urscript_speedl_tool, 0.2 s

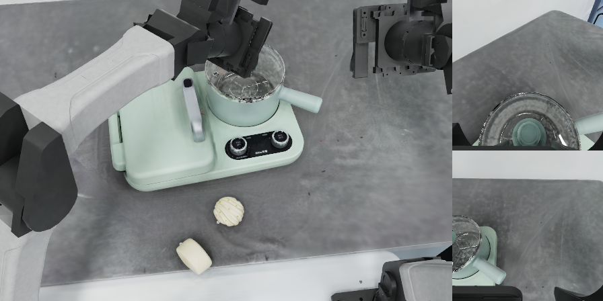R 252 512 484, -9 65 76, 99 -1 12, 73. L 35 573 554, 48 59 66, 81 1 -59, 53. Camera 760, 1 85 53, 100 -1 0

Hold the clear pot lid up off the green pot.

speedl(in_tool([0.000, 0.000, 0.000, 0.00, 0.00, 0.00]), a=5) # right
rq_move(3) # right
speedl(in_tool([0.001, 0.001, 0.032, 0.00, 0.00, 0.00]), a=5) # left
rq_move(70) # left
